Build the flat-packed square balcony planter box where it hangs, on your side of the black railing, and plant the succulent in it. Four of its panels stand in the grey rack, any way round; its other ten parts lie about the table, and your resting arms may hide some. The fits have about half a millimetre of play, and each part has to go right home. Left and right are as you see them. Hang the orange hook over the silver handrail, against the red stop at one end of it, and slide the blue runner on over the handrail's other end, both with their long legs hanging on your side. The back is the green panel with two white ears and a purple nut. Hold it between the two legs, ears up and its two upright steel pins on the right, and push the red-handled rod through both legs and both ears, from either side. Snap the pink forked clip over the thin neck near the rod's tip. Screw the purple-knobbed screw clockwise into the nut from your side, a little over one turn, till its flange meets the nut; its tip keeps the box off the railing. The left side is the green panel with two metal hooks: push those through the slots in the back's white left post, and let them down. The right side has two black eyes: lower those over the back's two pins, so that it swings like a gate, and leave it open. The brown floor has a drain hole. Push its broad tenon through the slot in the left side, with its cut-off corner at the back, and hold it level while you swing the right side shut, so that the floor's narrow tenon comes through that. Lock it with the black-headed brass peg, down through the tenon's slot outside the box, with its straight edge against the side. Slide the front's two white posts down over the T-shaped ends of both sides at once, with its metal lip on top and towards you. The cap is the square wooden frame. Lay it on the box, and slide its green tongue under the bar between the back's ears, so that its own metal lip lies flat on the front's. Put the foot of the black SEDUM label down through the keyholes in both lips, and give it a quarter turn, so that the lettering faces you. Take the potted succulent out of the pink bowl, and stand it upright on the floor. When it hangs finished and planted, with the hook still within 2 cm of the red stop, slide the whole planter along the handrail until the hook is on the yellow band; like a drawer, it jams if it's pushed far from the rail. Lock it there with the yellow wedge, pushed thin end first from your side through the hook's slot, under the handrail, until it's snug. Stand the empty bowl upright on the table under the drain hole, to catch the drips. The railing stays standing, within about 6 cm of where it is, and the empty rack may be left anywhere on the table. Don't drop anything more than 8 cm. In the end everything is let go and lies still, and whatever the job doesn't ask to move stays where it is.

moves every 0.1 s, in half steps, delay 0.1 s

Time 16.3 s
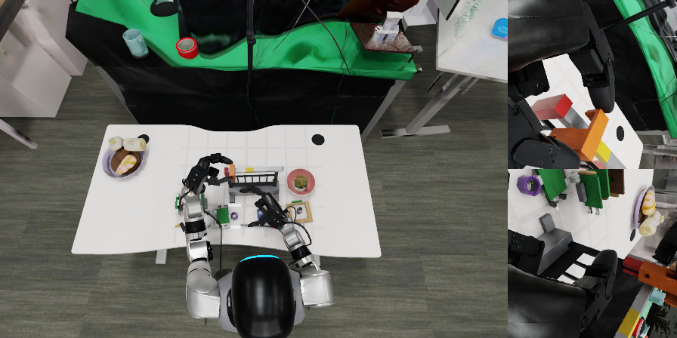C564 R486728317404519482477472593103e543725264 L473704350598519503499519402042e454711282

L491514511
L491514511501496498490
L494510508
L496504505
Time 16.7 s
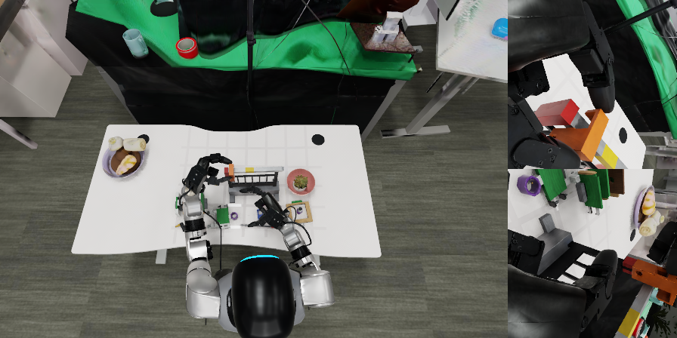C564 R486728317404519482477472593103e543725264 L472706351598519503499520402042e454711282

hold
hold
hold
hold
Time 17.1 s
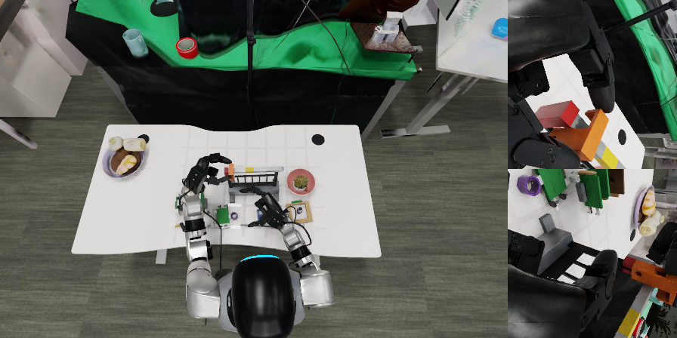C564 R486728317404519482477472593103e543725264 L472706351598519504500520402042e454711282

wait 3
L500506500497500500490
L500510500
L499516502
L500518500
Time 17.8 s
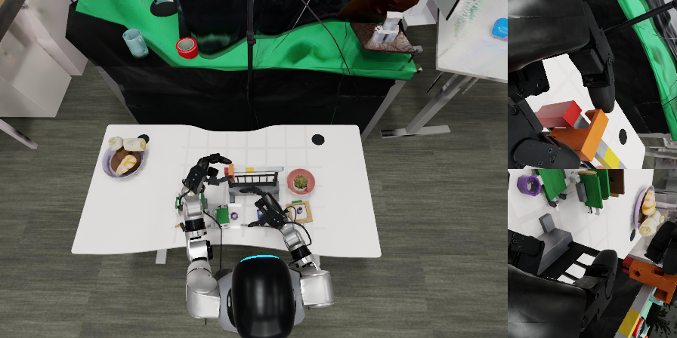C564 R486728317404519482477472593103e543725264 L471707351598518504500519402042e454711282

L500518500
L497516500
L497518500
L497518500
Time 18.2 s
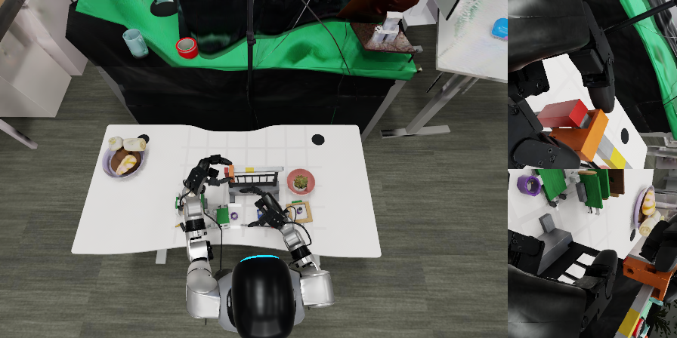C564 R486728317404519482477472593103e543725264 L472710351598518503499519402042e454711282

L494512501
L493506499
L493504499
L493502499
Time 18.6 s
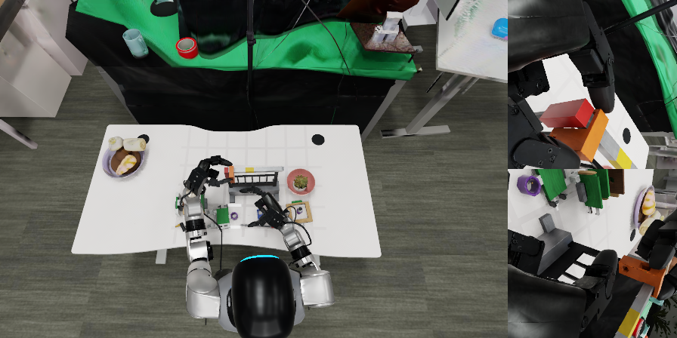C564 R486728317404519482477472593103e543725264 L471711351598518503499519402042e454711282

L493502499
L493502499
L493502499
hold
hold
